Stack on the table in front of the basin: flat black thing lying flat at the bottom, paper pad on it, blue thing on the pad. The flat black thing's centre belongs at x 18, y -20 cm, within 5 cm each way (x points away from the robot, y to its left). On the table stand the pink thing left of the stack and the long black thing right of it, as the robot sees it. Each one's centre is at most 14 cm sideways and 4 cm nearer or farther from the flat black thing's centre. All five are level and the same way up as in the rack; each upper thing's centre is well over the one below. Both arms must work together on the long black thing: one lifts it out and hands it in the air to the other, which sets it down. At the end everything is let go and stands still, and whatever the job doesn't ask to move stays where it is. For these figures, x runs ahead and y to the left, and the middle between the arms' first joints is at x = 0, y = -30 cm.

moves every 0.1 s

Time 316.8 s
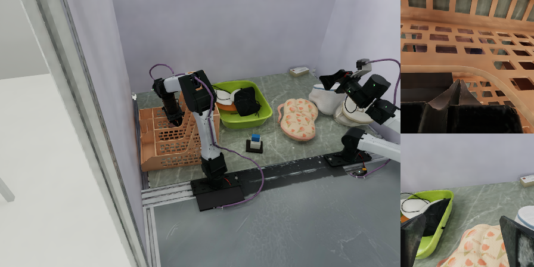C542 R633655512466480592590521538090 L470719501513596523592480534000

L494473498498503506500
L483470496497504509500
L472479492496504510500
L467489488495505510500
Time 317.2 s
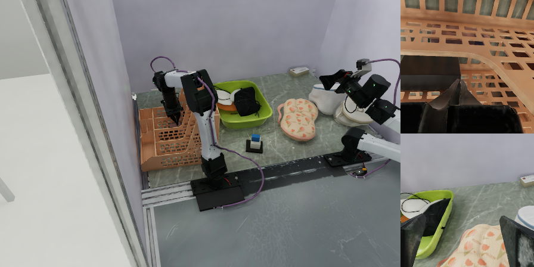C542 R633655512466480592590521538090 L466713502505597523595488530000

L469496486495505508500
L470500486495504507500
L477501490495503505540
L482502494496502503540
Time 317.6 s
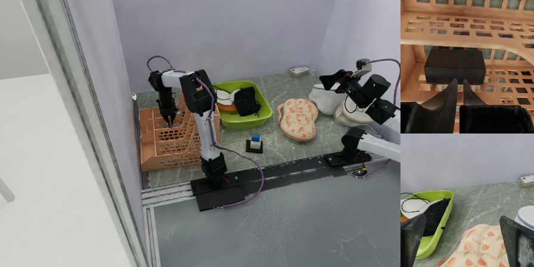C542 R633655512466480592590521538090 L459712499498598520597497526022

L488502496497501501540
L492504496497500499540
L494505496497499498540
L495504497497499498535
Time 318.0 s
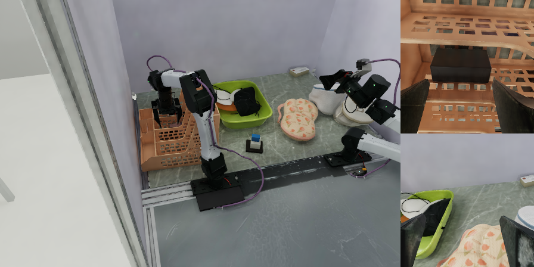C542 R633655512466480592590521538090 L458711498497598520597499524080

L496505497497498498513
L496504497497498498507
L496504497497498498500
L498503497498499498500
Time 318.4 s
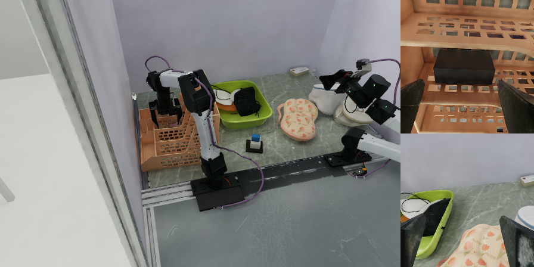C542 R633655512466480592590521538090 L457712498497598518597498525089

hold
hold
hold
hold
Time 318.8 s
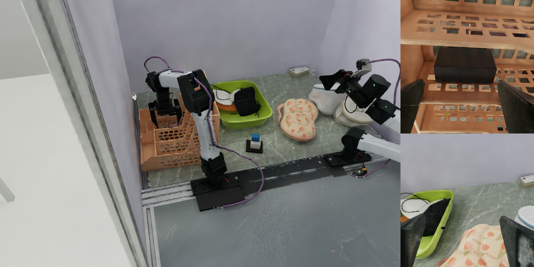C542 R633655512466480592590521538090 L457712497498599517597498525089

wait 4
L504500504500502499500
L508501506500503498500
L508502506500504497500
L508503504499504497500
L508505504499504497500
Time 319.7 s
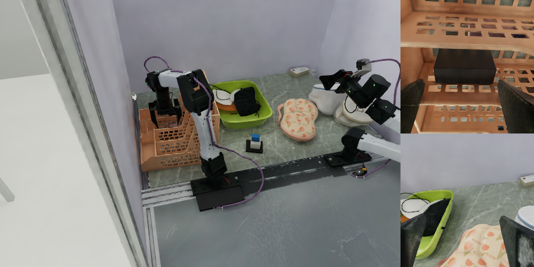C542 R633655512466480592590521538090 L457713498499599517597497524089

L508504503499503497500
L507506504500502498500
L507509504
L505512502
L505514500
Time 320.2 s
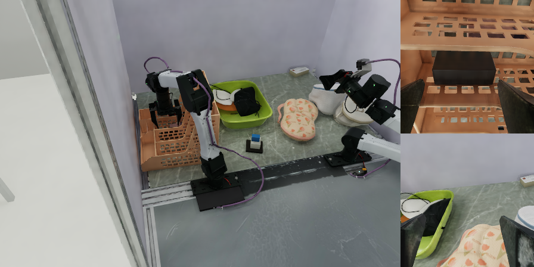C542 R633655512466480592590521538090 L457714498500599516597496523089

L504517499500500498500
L504515499
L504516499
L505516499
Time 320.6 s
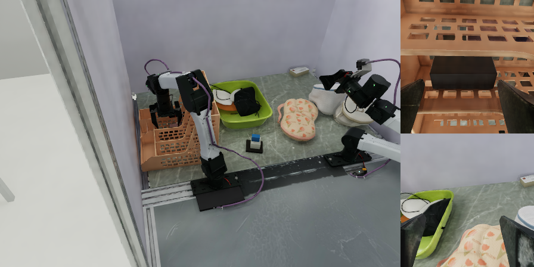C542 R633655512466480592590521538090 L457716497500599516597496523089

L505516499
L504514499
L503512500
L503511500
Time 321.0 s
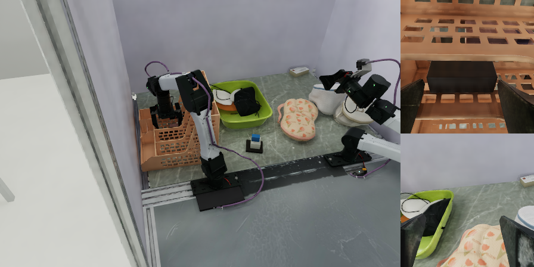C542 R633655512466480592590521538090 L458718497501599516597495523089

L503510499
L503509499
L503509499
L503508499
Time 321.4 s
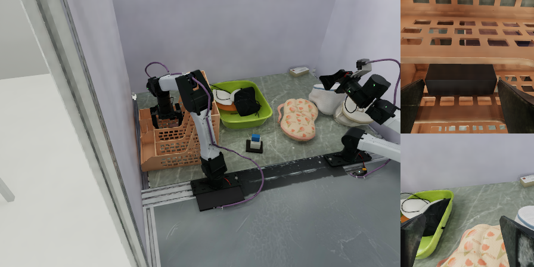C542 R633655512466480592590521538090 L458719497501599516597495523089

L502507499
L502504500
L501502501
hold
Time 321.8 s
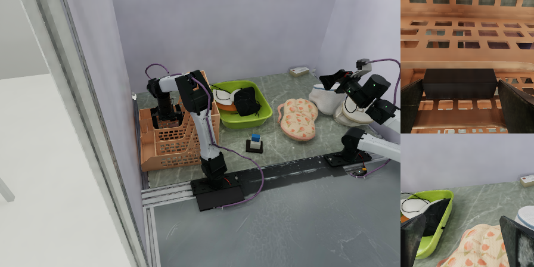C542 R633655512466480592590521538090 L458720497501599516597495523089

hold
hold
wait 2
L500500500500500500460
L500500500500500500460
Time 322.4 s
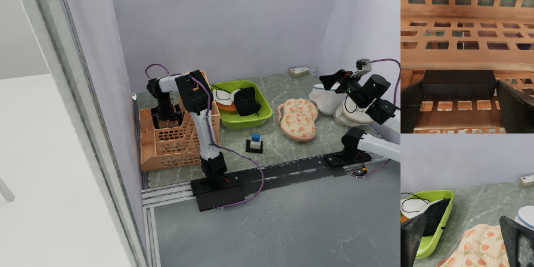C542 R633655512466480592590521538090 L458720497502599516597494523085

L500500500500500500460
L500499500500500500460
L500499500500500500460
L502498502500501500490
L504497504
L503493507
L501489509
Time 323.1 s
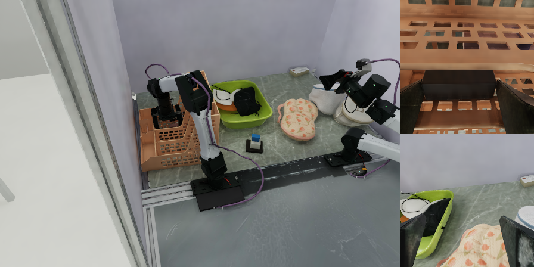C542 R633655512466480592590521538090 L458720497502599516597494523085

L500480511500501501490
L499473511
L500464508
L501459505
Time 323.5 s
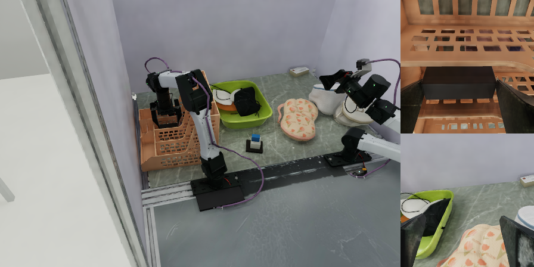C542 R633655512466480592590521538090 L457714501500598518598496522085

L503456501
L505455499497500499490
L507460496496500499490
L508465495496500498490
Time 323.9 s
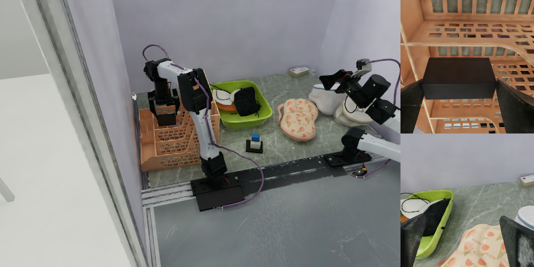C542 R633655512466480592590521538090 L456701503500598519598496521085

L508475493496499498490
L507482493496499498490
L506489494497499499490
L505492496
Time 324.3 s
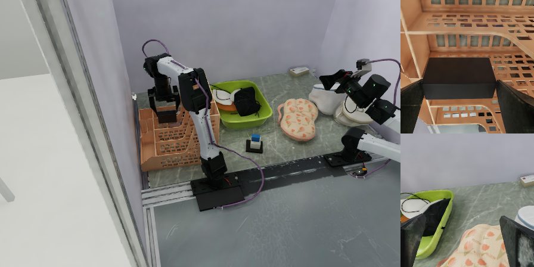C542 R633655512466480592590521538090 L457697502501599517598495521085

L504493498
L503493499
L502493500
L502493500
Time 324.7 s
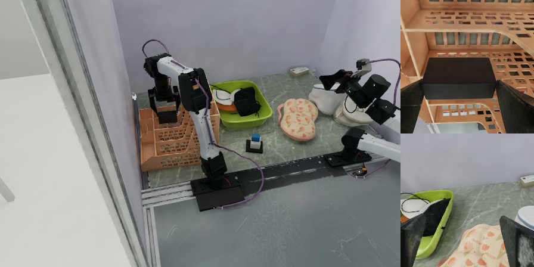C542 R633655512466480592590521538090 L457697501502599516598495521085

L501494501
L501495500
L500497499
hold
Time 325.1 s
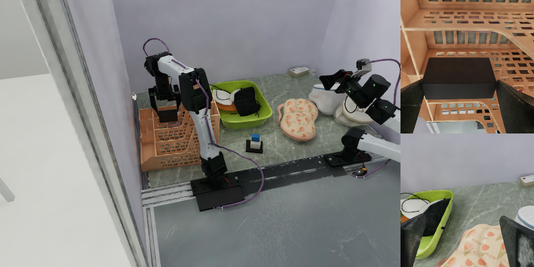C542 R633655512466480592590521538090 L458696502502599516598495521085

hold
hold
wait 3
R498502500499499499500 L498494499501499501490
R496503499 L496488497502497501490
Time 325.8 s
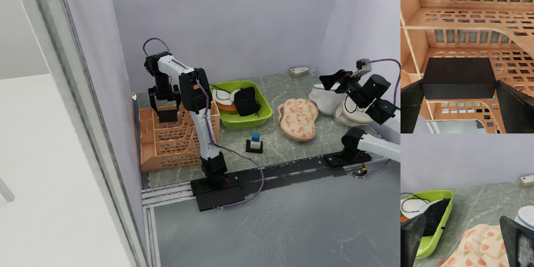C542 R633655512466480592590521538090 L457695501501599516597496522085

R491506498497497498500 L496473497506495503490
R487509498495496497500 L498459495510492504490
R480515498493494495500 L499439493515489507490
R477519498492494493500 L498421489519486510490
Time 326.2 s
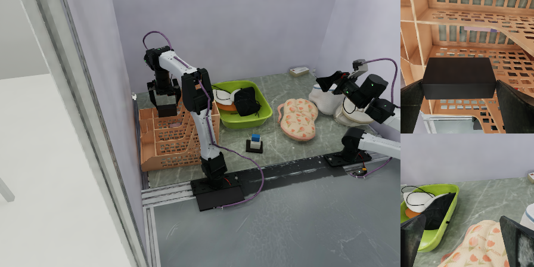C542 R628657511460484590588520543090 L457685502495597523596498527085

R472522494491493492500 L500411488523484512490
R469523492490492491500 L504410487524483511490
R467525489489492490500 L516417487523484508490
R467526488489493489500 L525423490523485506490
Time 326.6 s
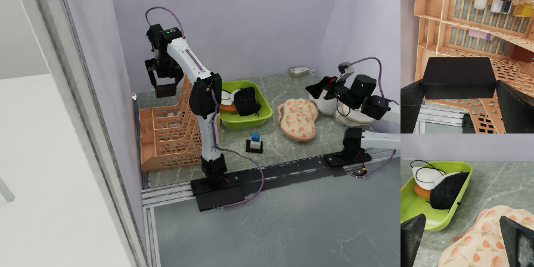C542 R617665507448498586585515551090 L459657499478587545591502541085

R467525485490494490500 L540433492522487502490
R468525483491495491500 L552440494521488499490
R471524481492496491500 L565452497518491493490
R472522480493496492500 L570462499516492490490
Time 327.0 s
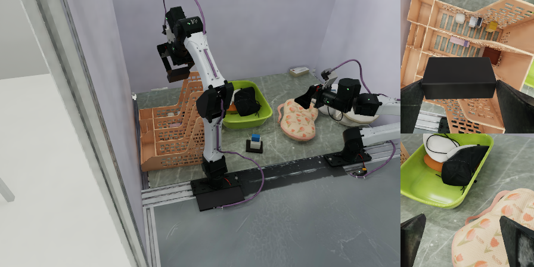C542 R605675501440514579580509559090 L476638498474576560588493547085

R473520480494497492500 L573477500512493485490
R473520479494497493500 L575488501508494483490
R474520480495498493500 L574497501505495482490
R475519480495498494500 L574503502502495482490
